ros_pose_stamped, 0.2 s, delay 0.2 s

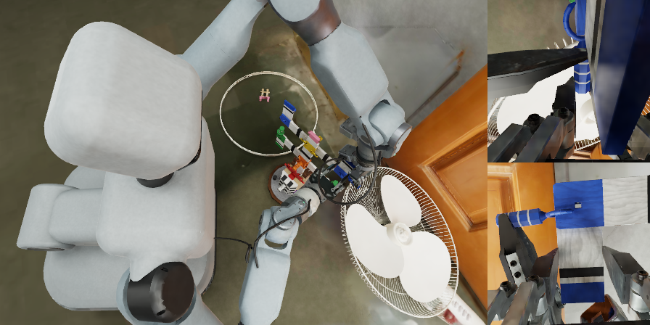R 476 108 486, 76 61 -24, -62 78 0, 41. L 525 65 457, 16 -19 -97, 78 63 1, 13. Camera 159 -190 1290, 1 38 -93, 100 -3 0
right_pose: {position: {x: 0.4759, y: 0.1083, z: 0.4857}, orientation: {x: -0.260, y: 0.742, z: 0.205, w: 0.582}}
right_gripper: {position: 0.0410}
left_pose: {position: {x: 0.5247, y: 0.0651, z: 0.4572}, orientation: {x: 0.430, y: 0.894, z: -0.051, w: 0.114}}
left_gripper: {position: 0.0134}

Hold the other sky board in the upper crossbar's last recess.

right_pose: {position: {x: 0.4760, y: 0.1083, z: 0.4858}, orientation: {x: -0.259, y: 0.742, z: 0.206, w: 0.582}}
right_gripper: {position: 0.0000}
left_pose: {position: {x: 0.5218, y: 0.0673, z: 0.4529}, orientation: {x: 0.429, y: 0.895, z: -0.050, w: 0.112}}
left_gripper: {position: 0.0000}
